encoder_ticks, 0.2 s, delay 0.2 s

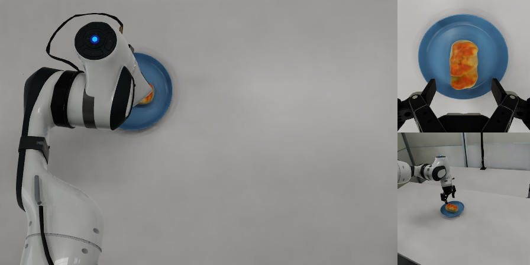R joints 7 26 -7 -88 3 113 91, 682 13 101, 0 0 -100, -100 4 0, 88. Camera 464 -177 1195, 11 1 -99, 8 -100 0
2125,2340,1967,1042,2084,3337,3088,88

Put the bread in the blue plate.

2145,2345,1966,1178,2079,3206,3114,88
